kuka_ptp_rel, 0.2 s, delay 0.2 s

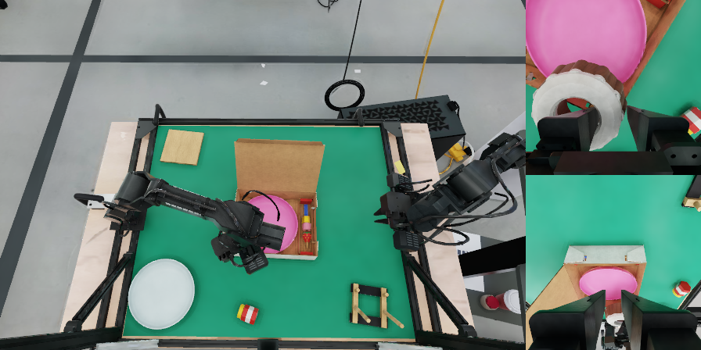R joints 34 51 62 -76 17 33, -60 -285 231, 3 51 -86, -100 5 0, 15. L joints -14 121 107 -76 0 139, -106 65 118, -1 0 -100, -90 -43 1, 34. Camera -284 9 1012, 40 1 -91, 1 -100 -1

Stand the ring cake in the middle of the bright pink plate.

R: GRIP(15.6)
L: PTP_REL {A1 1.04, A2 1.99, A3 3.43, A4 -1.47, A5 0.28, A6 3.05}
L: GRIP(29.7)
